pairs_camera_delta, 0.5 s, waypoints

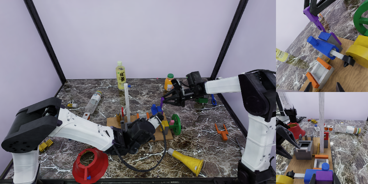R 134 39 723, -97 23 3, -12 -63 77, 22. L 43 145 675, 35 -27 90, 65 76 -3, 34. Camera 653, -1 -76 -65

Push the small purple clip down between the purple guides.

R: position x=+0 y=+5 z=+3 rotation rx=+2.6 ry=+5.9 rz=-4.0 grip=-12
